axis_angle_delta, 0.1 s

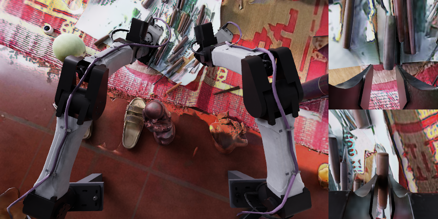R 534 -176 78, 51 -26 -82, -64 -75 -16, 15. L 547 84 62, 44 -26 -86, -61 -79 -7, 38. Camera 177 12 835, 15 -1 -99, -2 -100 1

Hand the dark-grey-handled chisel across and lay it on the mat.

right position: 1.7 -3.9 3.0; rotation: -0.18 -0.25 0.95 14.1; gripper: 0.0
left position: 0.0 0.0 0.0; rotation: -0.27 -0.66 0.70 0.2; gripper: 3.8
